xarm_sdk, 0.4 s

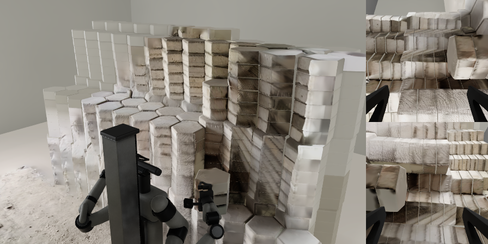R 234 -192 850, 62 78 -2, -1 3 100, 89. L 234 193 853, 62 -78 -1, 2 2 -100, 90. Base. Camera -923 -1058 1740, 71 61 -34, 65 -76 0
right.set_servo_cartesian([234.4, -191.8, 849.7, 91.0, 1.3, 141.6])
right.set_gripper_position(839)
left.set_servo_cartesian([233.9, 192.9, 852.8, -90.3, 1.4, -141.3])
left.set_gripper_position(846)
base.move(0.0, 0.0, 0.0)

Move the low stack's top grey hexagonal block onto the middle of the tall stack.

right.set_servo_cartesian([232.6, -189.8, 820.4, 90.3, 0.6, 141.5])
left.set_servo_cartesian([231.7, 189.8, 822.5, -90.0, 1.2, -141.4])
left.set_gripper_position(844)
